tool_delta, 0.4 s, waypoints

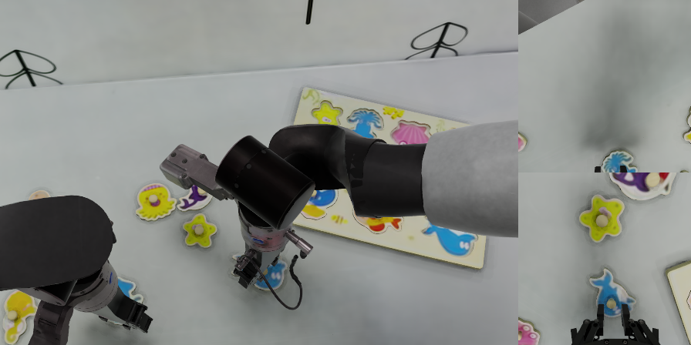R 6 811 257, 0 100 0, 64 0 77, 21. L -175 788 185, 0 100 0, -94 0 33, 24. Camera 847, 0 90 44, 100 0 0

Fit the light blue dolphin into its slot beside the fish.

R500499522500500500501 L500500500500500500499
